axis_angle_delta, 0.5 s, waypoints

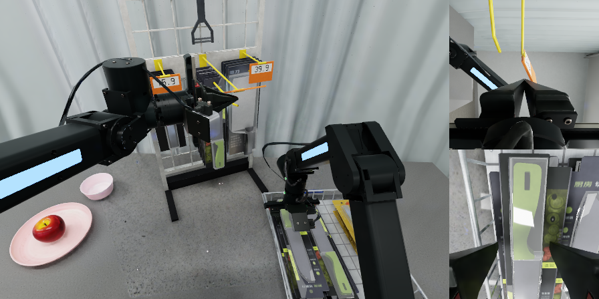R 400 -225 60, -6 -1 -100, 0 -100 1, 67. L 358 -32 517, 31 -95 -2, 2 -1 100, 0. Camera -57 3 709, 80 -4 -60, -6 -100 -1

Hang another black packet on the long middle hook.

right position: 0.0 0.0 0.0; rotation: 0.02 0.40 -0.92 0.3; gripper: 2.5
left position: 0.0 0.0 0.0
